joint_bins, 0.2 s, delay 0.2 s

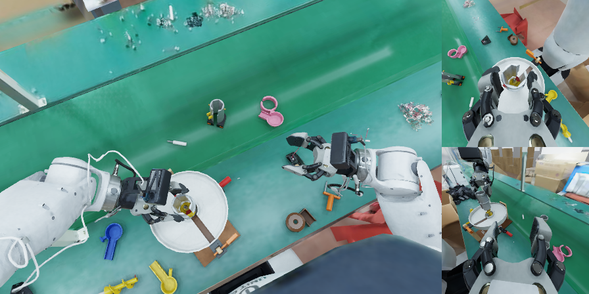R joints 64 64 -56 -131 -26 -54 36, 321 -224 307, 62 78 -9, 79 -62 0, 68. L joints -41 -75 74 -90 43 -37 66, 325 56 267, -45 -74 -50, -86 52 2, 52. Camera 216 4 910, 29 -14 -95, -44 -90 0

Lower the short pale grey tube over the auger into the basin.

128 128 128 128 128 128 128 145 131 127 128 130 128 130 127 25
